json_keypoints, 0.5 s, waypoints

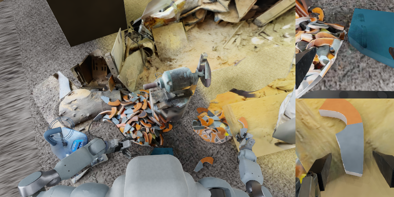R 402 -703 87, 66 -36 -66, -47 -88 0, 63. L 321 90 232, 13 -72 -68, -98 -18 0, 101. Camera 0 11 1560, 45 -1 -89, -5 -100 -2
{"right": {"points": [322.5, -659.6, 165.9, 421.5, -666.1, 86.6, 382.3, -739.0, 87.0]}, "left": {"points": [305.2, 176.5, 314.6, 261.6, 79.7, 232.3, 380.2, 101.2, 232.6]}}

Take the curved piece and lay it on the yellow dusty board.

{"right": {"points": [294.2, -644.6, 234.3, 402.9, -634.3, 155.8, 345.8, -741.1, 156.2]}, "left": {"points": [305.2, 176.4, 314.7, 261.3, 79.7, 232.3, 380.7, 101.3, 232.6]}}
